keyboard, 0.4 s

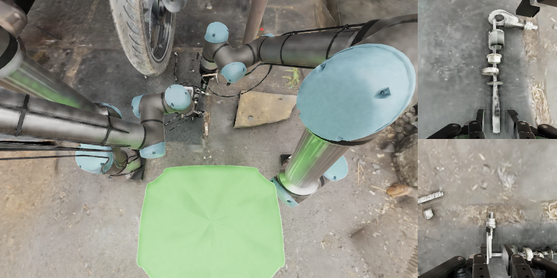R -36 682 509, -20 98 3, -16 0 -99, 25. L -94 721 364, 4 96 26, 99 0 -13, 34. Camera 769, -1 95 31, 100 1 0

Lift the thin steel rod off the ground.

R> a1 x1 L> x1
